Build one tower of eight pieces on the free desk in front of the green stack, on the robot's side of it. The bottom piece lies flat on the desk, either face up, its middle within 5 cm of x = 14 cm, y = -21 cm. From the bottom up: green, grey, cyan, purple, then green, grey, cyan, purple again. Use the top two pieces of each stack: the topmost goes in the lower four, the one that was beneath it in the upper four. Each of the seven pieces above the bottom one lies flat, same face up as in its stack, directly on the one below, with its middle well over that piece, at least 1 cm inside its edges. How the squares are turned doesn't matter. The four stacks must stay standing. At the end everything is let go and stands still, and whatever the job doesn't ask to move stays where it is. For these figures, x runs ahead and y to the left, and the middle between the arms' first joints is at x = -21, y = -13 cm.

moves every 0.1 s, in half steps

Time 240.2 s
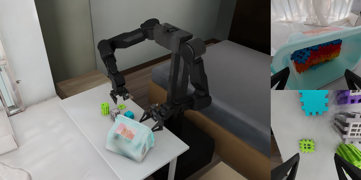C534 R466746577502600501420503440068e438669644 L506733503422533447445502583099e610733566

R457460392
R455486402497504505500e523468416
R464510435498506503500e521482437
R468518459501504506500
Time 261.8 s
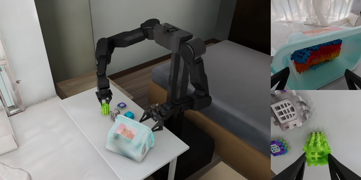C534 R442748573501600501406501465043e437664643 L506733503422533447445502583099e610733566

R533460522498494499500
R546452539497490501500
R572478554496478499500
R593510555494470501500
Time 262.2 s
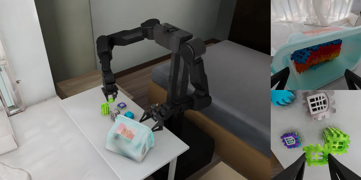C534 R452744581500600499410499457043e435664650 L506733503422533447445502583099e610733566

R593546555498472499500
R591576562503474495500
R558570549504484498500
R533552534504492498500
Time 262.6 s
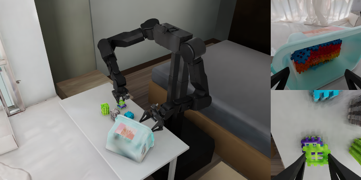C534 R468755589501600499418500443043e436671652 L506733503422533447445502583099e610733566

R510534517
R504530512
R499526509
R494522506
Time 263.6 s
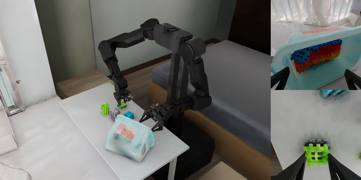C534 R469761591501600499418501443043e437674653 L506733503422533447445502583099e610733566

R494506501
R497504501
hold
hold
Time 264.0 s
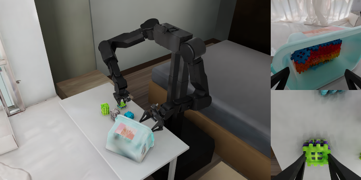C534 R469761591501600499418501443043e437674653 L506733503422533447445502583099e610733566

hold
R500500500500500500526
R500498500500500500526
R498482499500500500518
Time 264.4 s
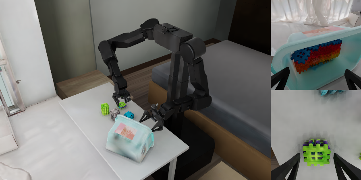C534 R468761592501600500418501443067e437674652 L506733503422533447445502583099e610733566

R498468496
R491436474
R480408451496496502500
R463400405491494503500
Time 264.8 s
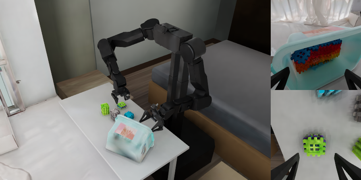C534 R467753588502600503419503442069e437669649 L506733503422533447445502583099e610733566

R465410377492494502500
R456448369494498506500
R454474372494500506500
R461504408
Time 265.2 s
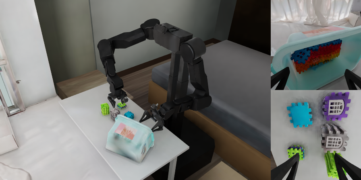C534 R463746566502600500422502437069e440664633 L506733503422533447445502583099e610733566

R466516436498506503500
R475520469
R478522485
R495522497
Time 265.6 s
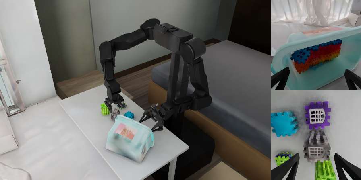C534 R459749559500600499421500439069e443665627 L506733503422533447445502583099e610733566

R501518498
R500508500
hold
hold
hold
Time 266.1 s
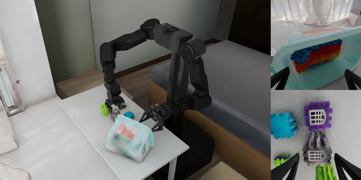C534 R460751559500600499421500439069e444667626 L506733503422533447445502583099e610733566

R500498500500500500469
R500498500500500500469
R500498500500500500482
R500498500500500500493
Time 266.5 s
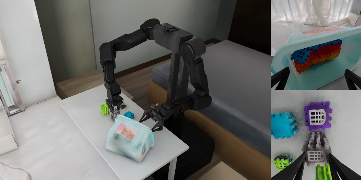C534 R460751559500600499421500439046e444666626 L506733503422533447445502583099e610733566

R500498500500500500493
R500498500500500500493
R501486506
R502472508
R513458535
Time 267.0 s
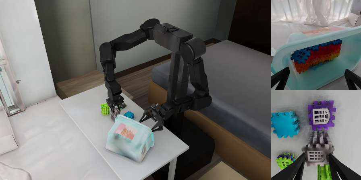C534 R461750561500600501421501439046e443666628 L506733503422533447445502583099e610733566

R513450559497502501490
R522472592497502498490
R535498606495502497490
R540526602
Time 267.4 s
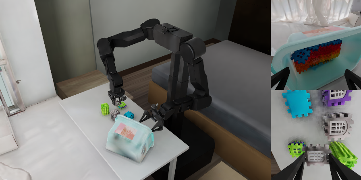C534 R462747577498600498418498443046e437665643 L506733503422533447445502583099e610733566

R549550596502498494490
R540552570
R529540546
R511528527
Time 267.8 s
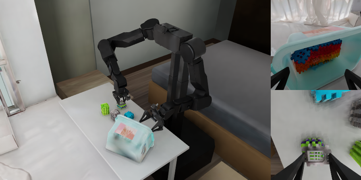C534 R468756589500600499418500442046e437671651 L506733503422533447445502583099e610733566

R505524521
R505520513
R502516511
R500508507
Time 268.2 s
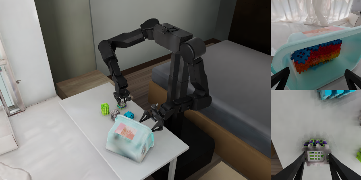C534 R469759590501600499419500442046e437673652 L506733503422533447445502583099e610733566

R497504505
R497504505
R497504505
R497504505
R497504505
R497504505
R497502505
R496502502
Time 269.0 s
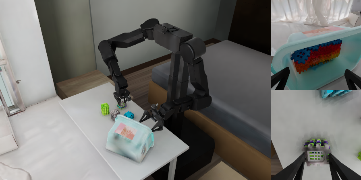C534 R469760591501600500418501442046e437674652 L506733503422533447445502583099e610733566

hold
hold
hold
R500500500500502500524
R500498500500502500524
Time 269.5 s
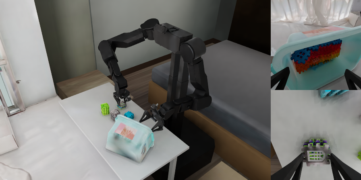C534 R469760591501600499418500443059e437674652 L506733503422533447445502583099e610733566

R502484497500500500517
R504470493
R517448468498498499500
R528430444496492499500
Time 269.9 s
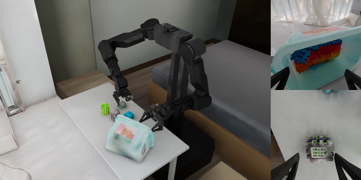C534 R470758592501600504417503444069e438673650 L506733503422533447445502583099e610733566

R540430394490484500500
R555444366490480500500
R550482372494484501500
R533504387496490502500
